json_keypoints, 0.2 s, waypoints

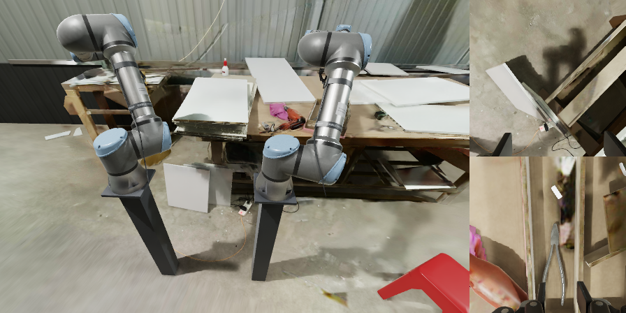R 705 -690 1053, -1 0 -100, -41 -91 1, 33. L 707 520 1007, 16 -33 -93, 71 -61 34, 87. Camera -571 -171 1483, 78 4 -62, 5 -100 0
{"right": {"points": [705.5, -689.4, 1173.1, 715.7, -665.6, 1053.0, 693.7, -713.9, 1053.3]}, "left": {"points": [687.7, 560.2, 1118.7, 745.0, 487.5, 1025.4, 668.5, 553.2, 988.8]}}

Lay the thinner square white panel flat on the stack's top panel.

{"right": {"points": [705.3, -689.4, 1173.1, 715.6, -665.8, 1052.9, 693.8, -713.7, 1053.2]}, "left": {"points": [738.1, 557.6, 998.2, 792.9, 485.2, 903.1, 704.5, 537.8, 872.7]}}
